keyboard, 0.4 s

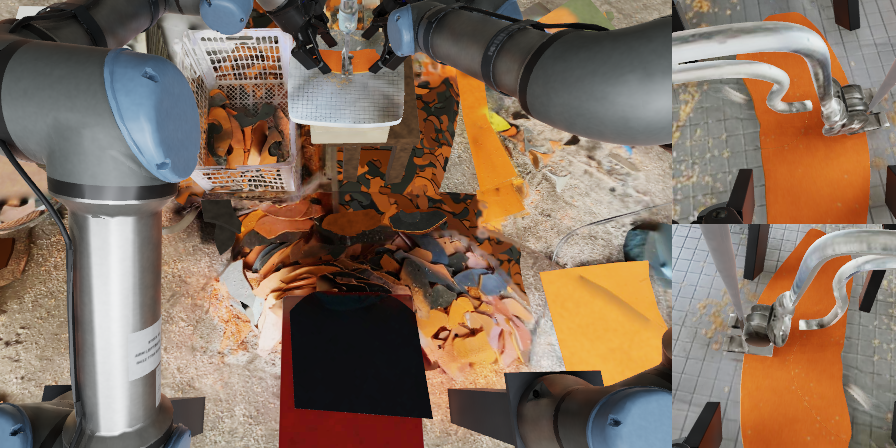R 77 746 671, -60 79 -8, -14 0 99, 87. L -6 747 664, 56 82 -10, -17 0 -99, 68. Camera 758, 1 94 35, 100 -1 0

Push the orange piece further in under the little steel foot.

L> r2 x1
